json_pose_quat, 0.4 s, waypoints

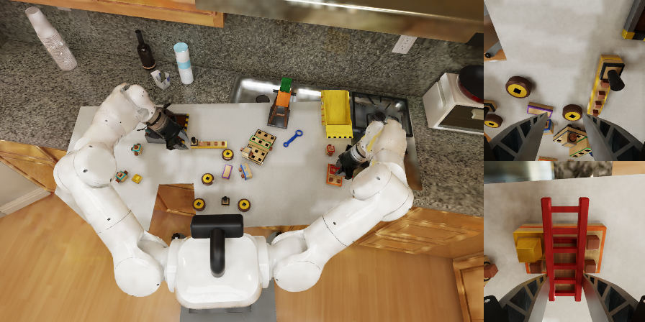R 391 -463 76, 6 21 -98, -97 24 0, 31. L 481 141 146, -2 -50 -87, 100 1 -3, 36. Camera -117 -39 1085, 48 -3 -88, -3 -100 2
{"right": {"position": [0.391, -0.463, 0.076], "rotation": [0.089, -0.612, 0.783, 0.067], "gripper": 0.031}, "left": {"position": [0.481, 0.141, 0.146], "rotation": [0.173, 0.677, 0.689, -0.193], "gripper": 0.036}}

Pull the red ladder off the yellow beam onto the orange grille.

{"right": {"position": [0.393, -0.464, 0.068], "rotation": [0.090, -0.613, 0.783, 0.066], "gripper": 0.000}, "left": {"rotation": [0.172, 0.677, 0.689, -0.193], "gripper": 0.037}}
